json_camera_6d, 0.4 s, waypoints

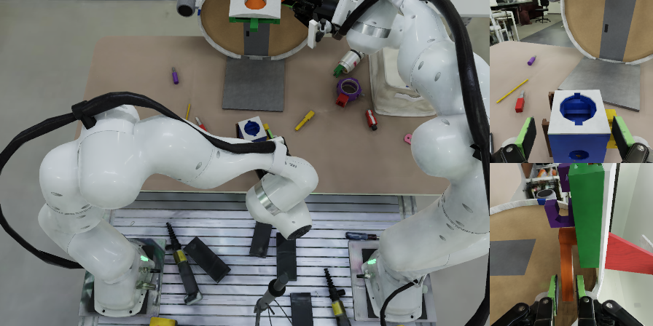R 116 -460 1153, -86 -40 33, -8 -52 -85, 22. L 24 -80 1208, -32 -74 59, 94 -31 13, 87. Camera 1165, -1 -42 -91
{"right": {"position": [0.116, -0.460, 1.153], "rotation": [-0.509, 0.756, -0.412, -0.082, -0.520, -0.850], "gripper": 0.022}, "left": {"position": [0.024, -0.080, 1.208], "rotation": [-0.089, -0.601, -0.794, 0.942, -0.310, 0.128], "gripper": 0.087}}

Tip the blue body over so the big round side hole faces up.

{"right": {"position": [0.116, -0.460, 1.153], "rotation": [-0.509, 0.756, -0.412, -0.082, -0.519, -0.851], "gripper": 0.022}, "left": {"position": [0.022, -0.086, 1.213], "rotation": [-0.087, -0.600, -0.795, 0.943, -0.306, 0.128], "gripper": 0.087}}
